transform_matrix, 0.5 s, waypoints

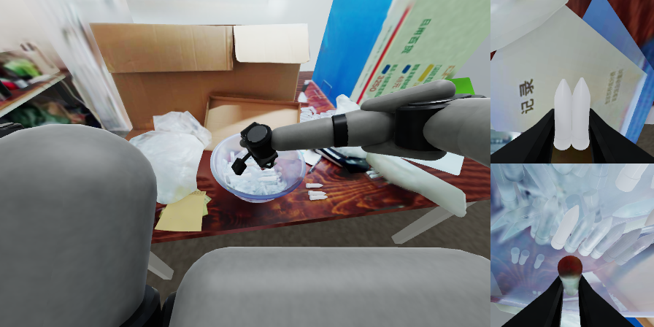R 492 -25 125, 17 -41 -90, 90 44 -3, 14. L 441 571 112, 2 -8 -100, -98 -18 0, 30. Base. Camera 63 59 572, 70 0 -72, 0 -100 0
right matrix: -0.411 0.896 0.165 0.492 0.800 0.442 -0.406 -0.025 -0.437 -0.034 -0.899 0.125; gripper: 0.014
left matrix: 0.181 -0.983 0.020 0.441 -0.980 -0.182 -0.084 0.571 0.086 -0.005 -0.996 0.112; gripper: 0.030
base: 0.000 0.000 0.000

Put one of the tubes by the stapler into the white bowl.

right matrix: -0.409 0.897 0.170 0.493 0.801 0.442 -0.403 -0.026 -0.437 -0.028 -0.899 0.082; gripper: 0.011
left matrix: 0.167 -0.986 0.018 0.446 -0.981 -0.168 -0.098 0.562 0.099 -0.001 -0.995 0.048; gripper: 0.028
base: 0.000 0.000 0.002
